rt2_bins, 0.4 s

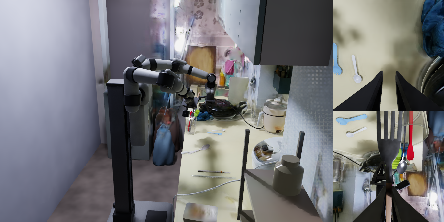R 377 141 218, 31 71 -63, -91 40 1, 8. L 488 346 119, -1 1 -100, 2 100 1, 19. Base. Camera 374 -1774 882, -9 93 -34, 100 10 0

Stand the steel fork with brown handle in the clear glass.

0 123 151 147 159 113 138 255 124 131 125 130 130 128 199 128 128 128
